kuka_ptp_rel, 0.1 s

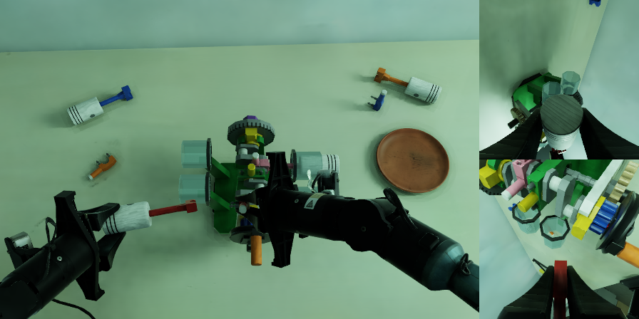R joints 43 85 -51 45 21 81, 260 5 204, 37 66 -65, -85 -3 -52, 12. L joints -4 47 -24 -43 28 -61, 233 209 208, 70 -39 -60, 68 11 73, 40. Camera 18 12 855, 44 0 -90, -2 -100 -1

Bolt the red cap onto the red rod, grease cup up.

R: PTP_REL {A1 -0.03, A2 0.04, A3 -0.06, A4 -0.43, A5 0.08, A6 0.11}
R: GRIP(0.0)
L: PTP_REL {A1 -0.11, A2 0.01, A3 0.00, A4 0.16, A5 0.00, A6 -0.18}
L: GRIP(0.0)
